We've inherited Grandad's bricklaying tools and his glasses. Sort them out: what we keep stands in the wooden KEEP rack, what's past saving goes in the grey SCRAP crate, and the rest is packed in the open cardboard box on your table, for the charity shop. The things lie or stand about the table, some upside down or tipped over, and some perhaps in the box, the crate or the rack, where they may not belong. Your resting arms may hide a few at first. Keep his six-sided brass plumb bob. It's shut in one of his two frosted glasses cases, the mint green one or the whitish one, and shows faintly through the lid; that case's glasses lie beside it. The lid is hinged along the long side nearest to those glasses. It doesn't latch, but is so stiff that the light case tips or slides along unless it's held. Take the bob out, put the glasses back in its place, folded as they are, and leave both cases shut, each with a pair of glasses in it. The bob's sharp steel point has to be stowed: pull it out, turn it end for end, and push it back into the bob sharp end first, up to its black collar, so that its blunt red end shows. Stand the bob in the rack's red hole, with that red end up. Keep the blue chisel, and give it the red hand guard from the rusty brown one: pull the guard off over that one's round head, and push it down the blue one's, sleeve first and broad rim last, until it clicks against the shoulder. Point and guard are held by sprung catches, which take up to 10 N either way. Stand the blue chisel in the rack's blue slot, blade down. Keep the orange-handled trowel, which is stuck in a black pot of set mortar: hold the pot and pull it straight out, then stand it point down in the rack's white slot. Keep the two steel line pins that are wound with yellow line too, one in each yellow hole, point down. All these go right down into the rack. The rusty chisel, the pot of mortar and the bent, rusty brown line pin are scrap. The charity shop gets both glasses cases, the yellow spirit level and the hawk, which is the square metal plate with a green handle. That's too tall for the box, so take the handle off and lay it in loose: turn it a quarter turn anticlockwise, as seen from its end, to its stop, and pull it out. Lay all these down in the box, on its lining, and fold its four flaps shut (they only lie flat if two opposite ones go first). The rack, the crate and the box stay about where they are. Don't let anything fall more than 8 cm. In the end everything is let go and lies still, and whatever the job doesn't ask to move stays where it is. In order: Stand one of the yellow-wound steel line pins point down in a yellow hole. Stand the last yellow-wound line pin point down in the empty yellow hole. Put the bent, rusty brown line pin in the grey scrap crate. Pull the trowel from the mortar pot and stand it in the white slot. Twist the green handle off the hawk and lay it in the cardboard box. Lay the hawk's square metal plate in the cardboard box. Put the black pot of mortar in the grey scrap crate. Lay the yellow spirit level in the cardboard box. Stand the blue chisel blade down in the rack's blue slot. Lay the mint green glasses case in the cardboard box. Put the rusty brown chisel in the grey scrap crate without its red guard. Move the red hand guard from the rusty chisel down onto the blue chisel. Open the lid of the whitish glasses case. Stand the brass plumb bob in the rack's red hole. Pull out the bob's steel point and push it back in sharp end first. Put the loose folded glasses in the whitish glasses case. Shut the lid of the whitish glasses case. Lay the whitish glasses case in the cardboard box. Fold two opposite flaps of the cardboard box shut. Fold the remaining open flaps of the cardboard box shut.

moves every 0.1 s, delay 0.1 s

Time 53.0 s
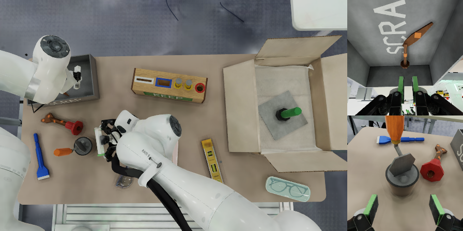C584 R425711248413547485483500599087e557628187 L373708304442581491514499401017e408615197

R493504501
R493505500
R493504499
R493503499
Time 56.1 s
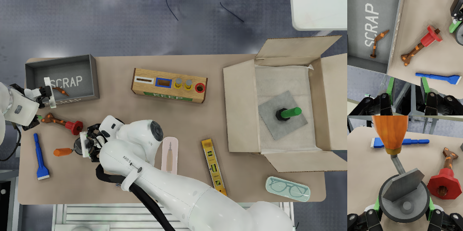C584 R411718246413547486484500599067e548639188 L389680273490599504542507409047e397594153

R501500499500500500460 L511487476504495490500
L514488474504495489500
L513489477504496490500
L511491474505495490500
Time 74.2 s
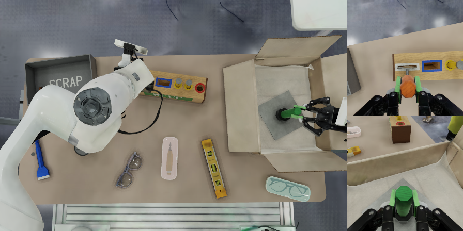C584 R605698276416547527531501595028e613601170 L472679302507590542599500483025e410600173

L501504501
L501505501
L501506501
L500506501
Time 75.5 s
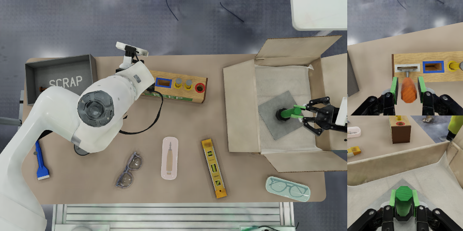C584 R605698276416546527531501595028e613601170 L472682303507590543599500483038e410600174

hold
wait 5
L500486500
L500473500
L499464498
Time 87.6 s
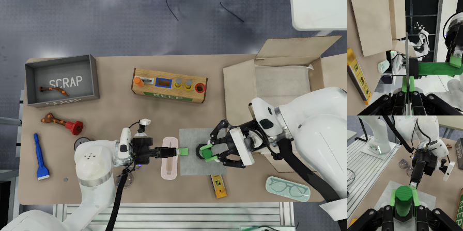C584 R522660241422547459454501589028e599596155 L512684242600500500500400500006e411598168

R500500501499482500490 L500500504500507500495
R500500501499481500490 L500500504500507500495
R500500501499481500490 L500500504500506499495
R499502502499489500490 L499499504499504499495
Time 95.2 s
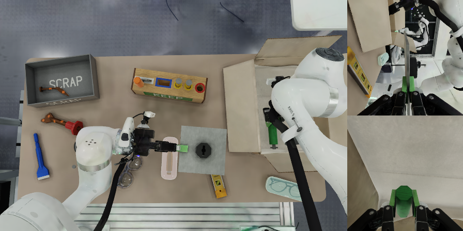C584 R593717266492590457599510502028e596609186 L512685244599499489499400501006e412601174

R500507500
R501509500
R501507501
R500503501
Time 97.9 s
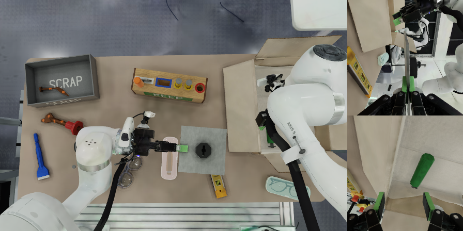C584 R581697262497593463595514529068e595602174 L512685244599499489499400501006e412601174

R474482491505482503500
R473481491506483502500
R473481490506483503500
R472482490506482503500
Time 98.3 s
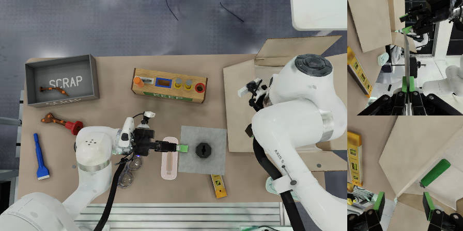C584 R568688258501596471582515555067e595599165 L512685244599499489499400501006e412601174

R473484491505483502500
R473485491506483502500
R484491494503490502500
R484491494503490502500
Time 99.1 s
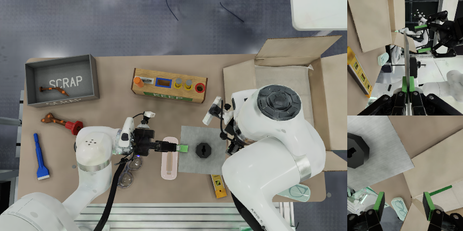C584 R550678251504599484555512583067e595595154 L512685244599499489499400501006e412601174

R480493494504489502500
R481492492504490501500
R479493494504486502500
R479494494503490502500
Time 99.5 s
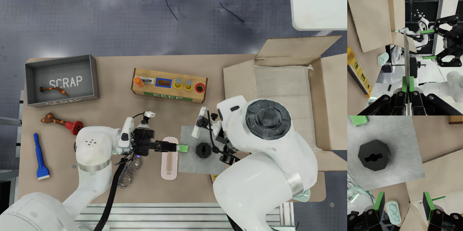C584 R541675249502599490537508592067e595595151 L512685244599499489499400501006e412601174

R483495494503492501500
R486496497504490502500
R480494493504490502500
R489496495502494501500
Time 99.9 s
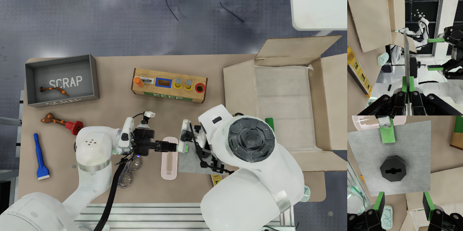C584 R532672246500600496522504597067e595594149 L512685244599499489499400501006e412601174

R493500499501495500500
R491503499501495500500
R490503498502495500500
R494502499502496501500
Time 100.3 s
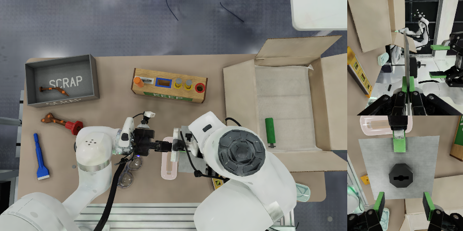C584 R527672244499600498514502599067e595594147 L512685244599499489499400501006e412601174

R495502500501497501500
R494501498501497501500
R493502498501497500500
R494502498501497500500
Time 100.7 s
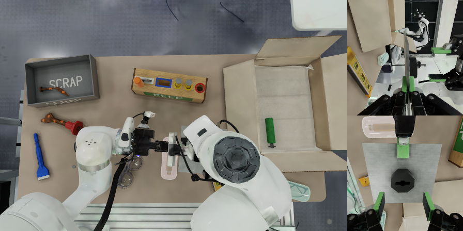C584 R525673243498600500509500600067e595594147 L512685244599499489499400501006e412601174

R498501500
hold
hold
hold
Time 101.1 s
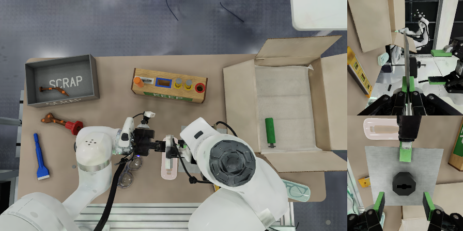C584 R524673243498600500507500600067e595594147 L512685244599499489499400501006e412601174

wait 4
R500508500499501501500
R499514501
R498515501
R498511500
R499508499
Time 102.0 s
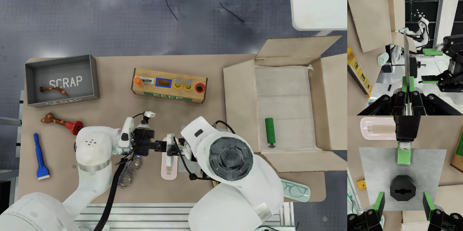C584 R524678243498600500508501600067e595594148 L512685244599499489499400501006e412601174

R499508499
R499505500
R498505500
R498506500
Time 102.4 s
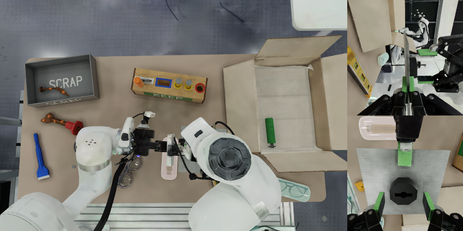C584 R524680243498600500508501600067e594594148 L512685244599499489499400501006e412601174

R498508500
R499507500
R499504499500500501460
R499502499500500501460
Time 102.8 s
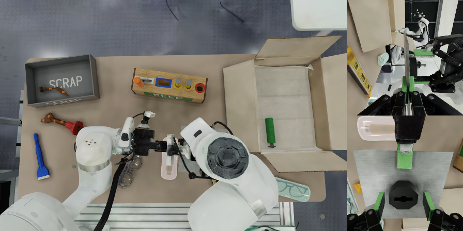C584 R524683243498600500508501600065e594594148 L512685244599499489499400501006e412601174

R499500499500500500460
R500500499500501500460
R500499500500501500460
R500500500500500500460
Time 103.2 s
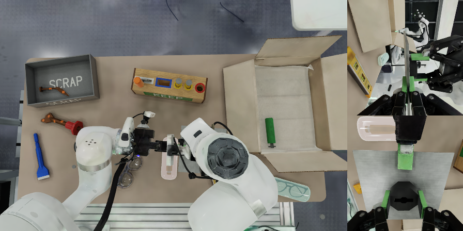C584 R523683243497600500508501600048e594594148 L512685244599499490499400501006e412601174

R500500500500500500460
hold
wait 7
L500499500500500500516
L500499500500500500516
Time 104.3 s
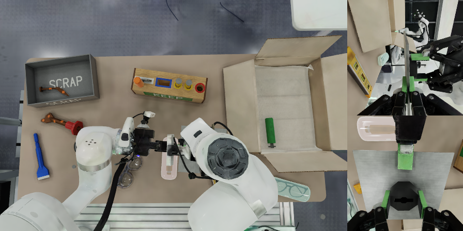C584 R523683243497600500508501600048e594594148 L512685244599499489499400501006e412601174

L500500500500500500515
L499503501501499501506
hold
hold
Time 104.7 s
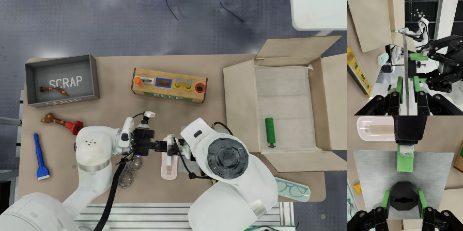C584 R523683243497600500508501600048e594594148 L512684244599499489499400500021e412601174

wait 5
L491500501
L483500502
L479499502
L488499500
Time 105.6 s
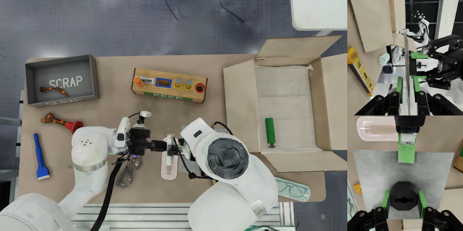C584 R523683243497600500508500600048e594594148 L507685244600499491499400500021e411600173

L492500499
L492500500
L489500501
L490499500
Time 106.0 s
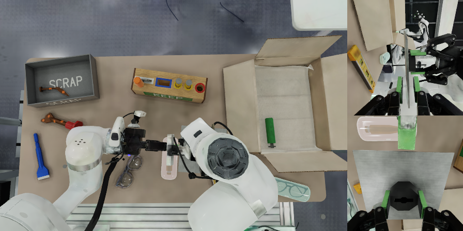C584 R523683243497600500508501600048e594594148 L503685245600499490499400500021e409600173

L492500500
L492499500
L492500500
L494500499
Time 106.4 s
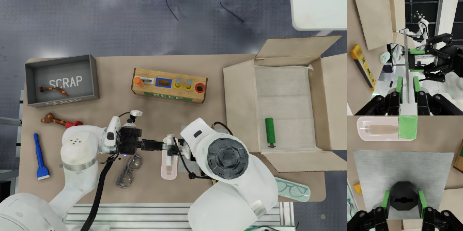C584 R523683243497600500508501600048e594594148 L500685245600499490499400500021e409600172

L497500499
hold
hold
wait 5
R511490502 L490502501500500506540
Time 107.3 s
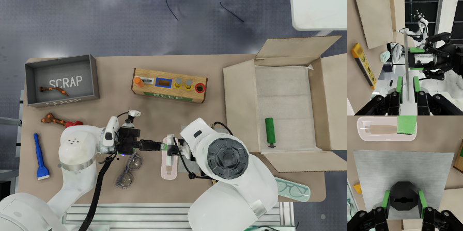C584 R523683243497600500508501600048e594594148 L499685245599499490499400500021e408599172

R522480504 L479504501500500511540
R530473505500499500490 L473502501501499514540
R517485501 L486501498500499508540
R515489502 L488504499500500508540
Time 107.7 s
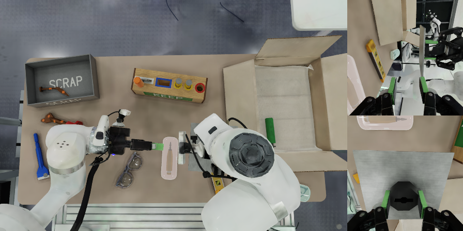C584 R532675245497600500508501600048e598594145 L491685245599514491514401500053e405596165

R520485504 L482507500501500510534
R531476506500499499490 L474504502501499513524
R519485502 L485500499500499508515
R517492502 L487503499501500508505
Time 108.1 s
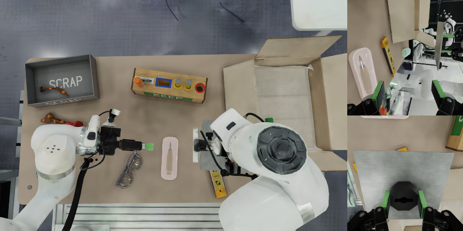C584 R540669247498600499507501600048e600593143 L484687245596527491527404499085e403595160

R525493505 L482507501501500511500
R537486507501499500490 L475504501501499514500
R522490502 L486500499500499508500
R518496502 L486503499500499508500
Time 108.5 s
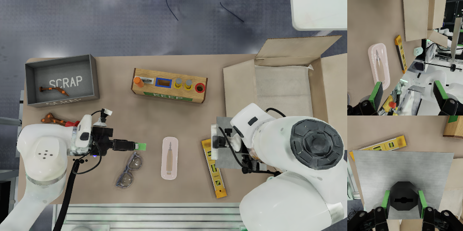C584 R552664249497600500506501600048e602593140 L476688245590542492542409498087e401594153

R526498505500499499490 L481507501501500511500
R539494508 L475504501501499514500
R523495503 L486500499500499507500
R518498502500499499490 L486503499501500508500
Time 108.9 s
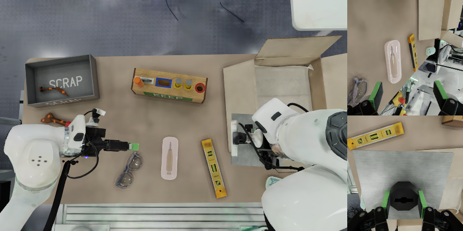C584 R562663251498600499505501600048e604593139 L468690245584554493554416498087e400593149

R526501505500498498490 L481506500501500511500
R540500508 L475504502501499514500
R523499504 L486501499500499507500
R519502502 L486504500500499508500
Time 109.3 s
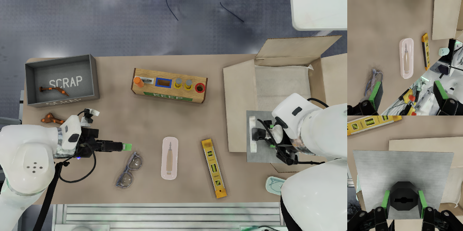C584 R574662254499600499504501600048e605593139 L460691245574567494567425498087e399593144

R526505503501499499490 L481505500501500511500
R539507506 L475503501501500514500
R522504504 L486501499500499508500
R516508503501499500490 L486504501501499508500
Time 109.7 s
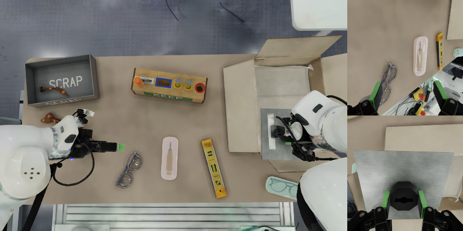C584 R584664255499600499503501600048e606593138 L453693245565576495576435497087e398592141

R523514505501498499490 L481505501502499511500
R535519506 L474503501501499514500
R520511504 L486501499500500508500
R513513504 L487503500500500508500
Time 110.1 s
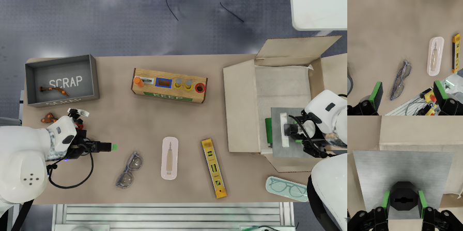C584 R594669257499600499502501600048e607593138 L445694246552585496585447497087e398592139

R518520504500499499490 L481505501501499510500
R528529506 L474504502502499513500
R516517504 L486501500501500508500
R510516503501499499490 L487502500500499508500
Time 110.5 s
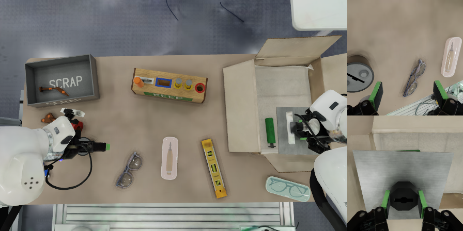C584 R601678259500600499501501600048e607594141 L437696246540592497592460497087e399593137

R513522502 L481504501501499511500
R521534504501499499490 L474505501501499514500
R513521504 L487502500501500508500
R509517503 L487503500501500508500
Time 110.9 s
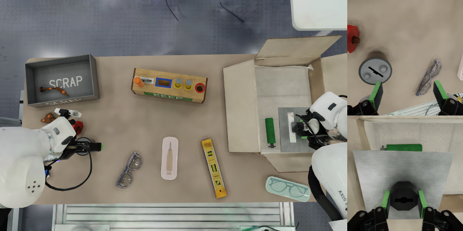C584 R608688260500600499500501600048e607594144 L428697246525597498597475498087e400593135

R512522502500498500490 L480505501501500511500
R519534503 L475506501501499514500
R511522503 L487503501501499507500
R507518503 L490508501501500506500
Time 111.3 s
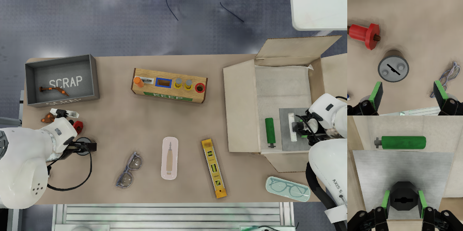C584 R613698261501600499498501600048e607594148 L420699246510599499599490499087e401593135

R509523501 L486515500501500508500
R514534502501499499490 L484519501501499509500
R508523503 L492512502501499505500
R501514502 L497504502
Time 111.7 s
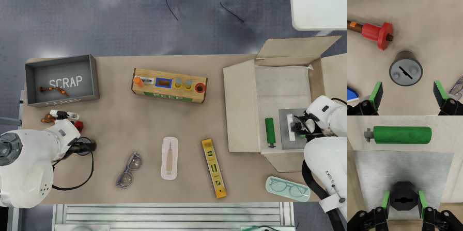C584 R617708262501600499498501600048e606595152 L415704246501600499600499499087e402593136

R500514500
R500519500
R500517500
R500510500
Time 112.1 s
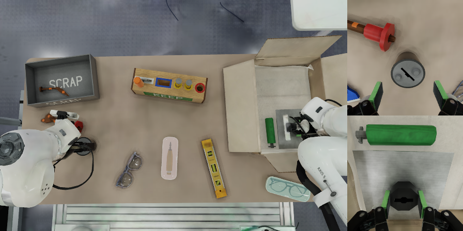C584 R617715262502600499497501600048e605595156 L415705246500600500600500499087e402593137

R500508500
R500508500
R500509500
R500508500
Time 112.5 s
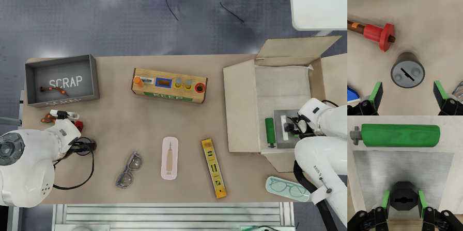C584 R617717262502600499497501600048e605596157 L415705246500600500600500499087e402593137

R500508500
R500507499
R500504498
R500504498
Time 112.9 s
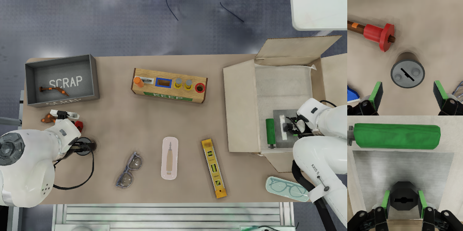C584 R617719262501600500497500600048e605596158 L415705246500600500600500499087e402593137

R500503498
R500503498
R500503498
R500503498
R500503498
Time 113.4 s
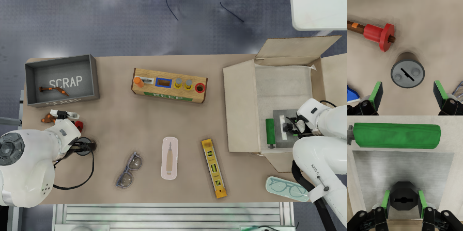C584 R617719262501600500497500600048e605596158 L415705246500600500600500499087e402593137

R500502498
R500502498
R500502498
R500502498
R500502498
R500502498
R500502498
R500501499
R500501499
R500501499
R500501499500500500514 L500509500
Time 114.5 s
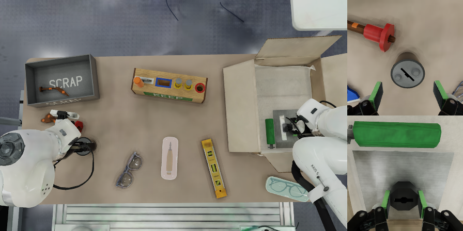C584 R617719262501600500497500600048e605596158 L415705246500600500600500499087e402593137

R500501499500500500509 L500519501
R500486498500500500509 L501521502
R500470500 L501515503
R500462501 L500508501
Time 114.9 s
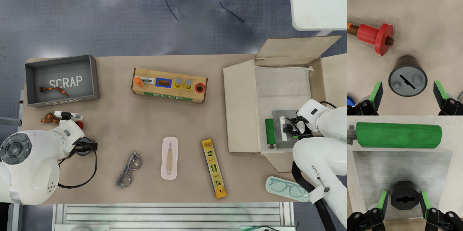C584 R617717262501600500497500600058e605596157 L415711246500600500600500499087e402593140

R494467496499504500500 L499509500
R486472494499508500500 L500511501
R482469493500508499500 L500511502
R481469491500509499500 L500506501500501501460
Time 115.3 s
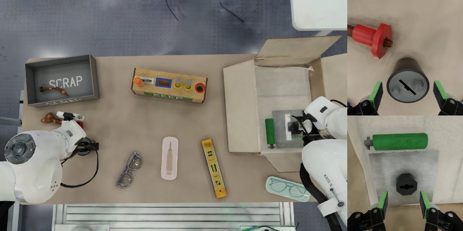C584 R613704260500600500505500600057e606594149 L415715246501600500600499499087e402593142

R479473490500511499500 L499502501500501501460
R477474490500512499500 L500500501500500500460
R485480493500508499500 L499500501500500500460
R486480492500508499500 L500500500500500500460
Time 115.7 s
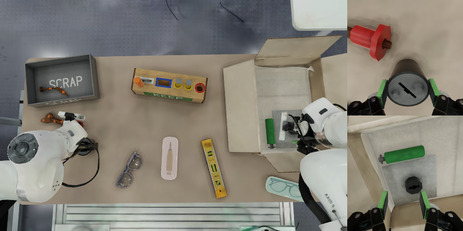C584 R603693255500600500521500598057e607594140 L415716246500600500600500499071e402593143

R482477492500511500500 L500500500500500500460
R475470489500511500500 L500500500500500500460
R484478491500508500500
R485482492500508499500
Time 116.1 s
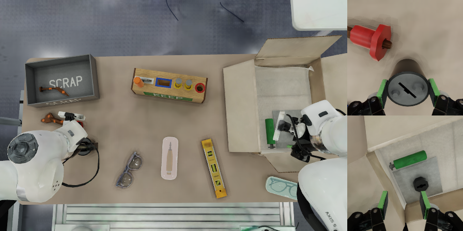C584 R595684252500600500534500594057e607594135 L415716246500600500600500499071e402593143

R479480491500511500500
R473472488500512500500
R483479491500508500500
R482488491500508499500
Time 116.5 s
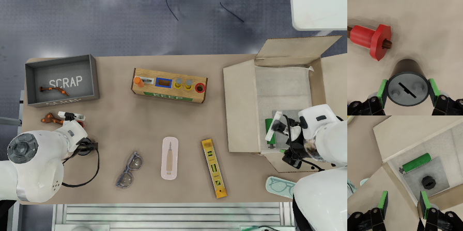C584 R587676248501600500548500588057e607594131 L415716246500600500600500499071e402593143

R474491489500511500500
R467487485500512500500
R480489489500508500500
R482500490500508500500
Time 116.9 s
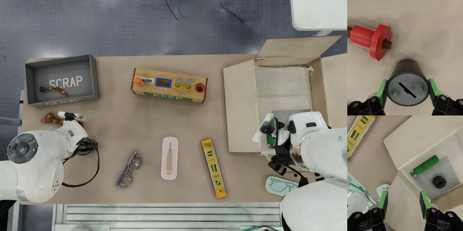C584 R577674243500600499559500581057e606594129 L415716246500600500600500499071e402593143

R475509489500511500500
R467512486501511500500
R479506491501508500500
R485509492501508500500
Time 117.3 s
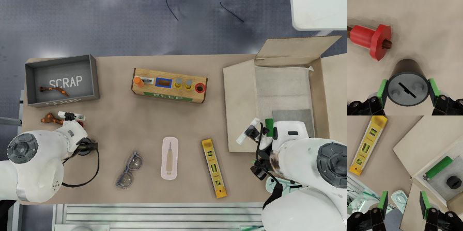C584 R566678238500600499571500571057e605594128 L415716246500600500600500499071e402593143

R481516492501511500500
R474523489501512500500
R482515493501508500500
R484514494500508500500
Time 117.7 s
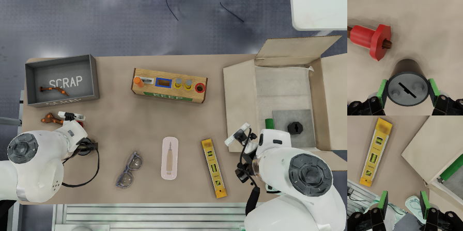C584 R559685234500600499580500560057e604594127 L415716246500600500600500499071e402593143

R480518492500510500500
R474524490501511500500
R483516495501508500500
R485514495501508500500
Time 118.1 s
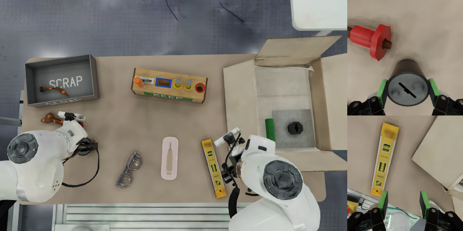C584 R551694230500600499587500549057e602594129 L415716246500600500600500499071e402593143

R480518493500511500500
R476524490501511500500
R482516494501508500500
R490512498501505500500
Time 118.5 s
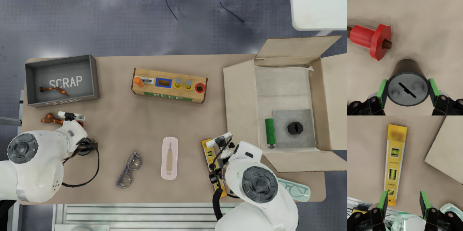C584 R544702227500600499593500536057e600594132 L415716246500600500600500499071e402593143

R491513498500505500500
R491515498500504500500
R492511499500503500500
R494506499501503500500
